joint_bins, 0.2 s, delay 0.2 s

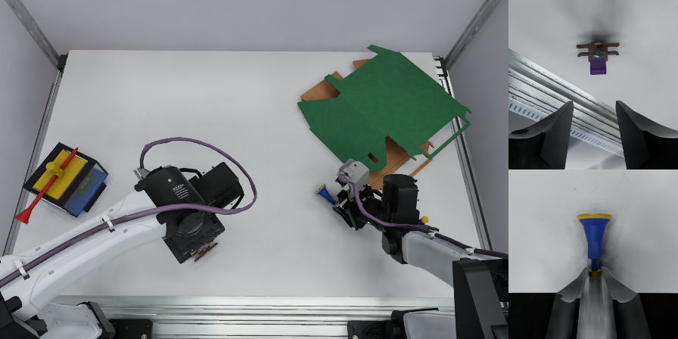R joints 5 85 22 18 -30 -27, 293 -212 20, 56 55 -62, 70 -71 0, 14. L joints -51 89 74 -75 -13 -88, 168 101 134, 15 14 -98, 61 -79 -2, 42. Camera 1 -7 860, 42 0 -91, 1 -100 0

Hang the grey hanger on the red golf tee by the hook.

128 128 128 128 128 128 0 127 129 125 132 127 127 120
